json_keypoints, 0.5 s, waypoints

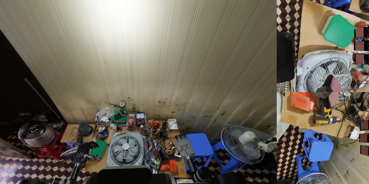R 404 -416 278, 43 61 -67, 72 -68 -15, 95, tips -32 87 165, 15 189 210, 11 215 187, 12 234 156. L 405 342 246, 45 -89 -6, -67 -38 64, 84, tips -26 -97 159, -2 -183 189, -7 -206 164, -9 -223 134. Camera -48 -41 1521, 69 -2 -73, -4 -100 -1
{"right": {"points": [352.0, -489.0, 358.2, 362.0, -377.3, 286.4, 445.3, -455.1, 269.4], "thumb": [-32.3, 87.3, 165.3], "index": [15.2, 189.1, 210.3], "middle": [10.9, 215.4, 186.7], "ring": [12.1, 233.6, 155.5]}, "left": {"points": [350.9, 448.6, 252.7, 369.9, 321.9, 278.7, 439.5, 361.2, 212.5], "thumb": [-25.8, -96.5, 159.3], "index": [-2.3, -182.6, 188.7], "middle": [-7.4, -206.2, 164.1], "ring": [-9.4, -223.4, 133.9]}}

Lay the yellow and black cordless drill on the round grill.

{"right": {"points": [394.9, -486.3, 332.8, 372.9, -376.5, 260.8, 468.8, -435.0, 234.6], "thumb": [-32.9, 87.1, 165.2], "index": [16.0, 189.6, 210.7], "middle": [11.3, 215.6, 186.8], "ring": [12.2, 233.6, 155.6]}, "left": {"points": [341.1, 506.2, 271.4, 360.3, 383.8, 312.9, 430.0, 414.7, 243.2], "thumb": [-25.6, -96.7, 159.0], "index": [-2.4, -182.5, 188.6], "middle": [-7.5, -206.1, 163.9]}}
